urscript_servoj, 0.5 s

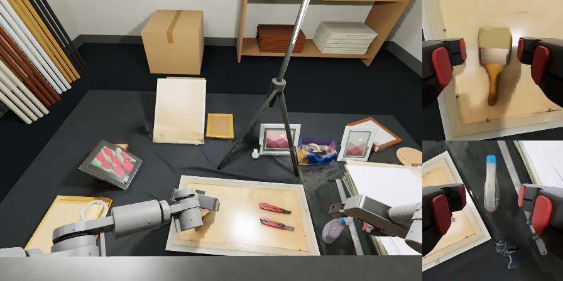R joints 102 -42 45 113 21 -82 -99, 440 -569 194, 30 -19 -93, -53 -85 0, 106. L joints -110 -115 159 -37 9 55 -62, 574 36 54, 35 -10 -93, -28 -96 -1, 106. Torso joints 93. Base. Camera 137 1 1018, 67 -1 -74, 0 -100 0
servoj([1.7774, -0.7311, 0.7825, 1.9807, 0.3615, -1.4282, -1.7231]) # right
rq_move(0) # right
servoj([-1.9256, -2.0009, 2.7681, -0.6414, 0.1570, 0.9601, -1.0900]) # left
rq_move(0) # left
set_torso([0.093])
set_base([0.000, 0.000, 0.0000])

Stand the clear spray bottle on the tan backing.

servoj([1.7203, -0.8168, 0.7522, 1.7894, 0.2311, -1.2648, -1.6931]) # right
servoj([-1.8079, -1.8735, 2.7085, -1.1627, 0.2034, 1.2949, -0.9603]) # left
set_base([0.000, 0.000, -0.0012])
